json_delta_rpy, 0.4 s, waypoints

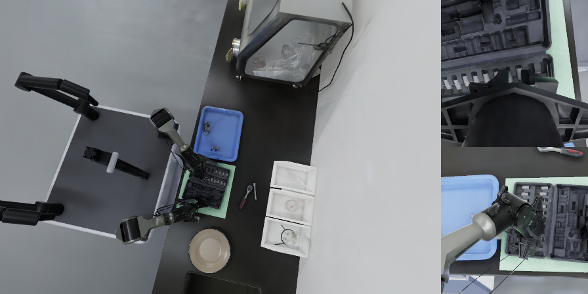R 267 -75 30, 3 35 -94, 100 5 5, 0. L 259 54 46, 7 -18 -98, -96 25 -12, 17. Camera 400 -88 1337, -4 25 -97, 98 20 1

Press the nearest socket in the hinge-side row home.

{"right": {"position": {"x": -2.7, "y": -1.5, "z": -10.9}, "rotation": {"roll": -0.9, "pitch": 1.1, "yaw": -0.2}}, "left": {"position": {"x": 12.7, "y": -1.8, "z": -1.2}, "rotation": {"roll": 7.2, "pitch": -12.6, "yaw": -23.8}}}
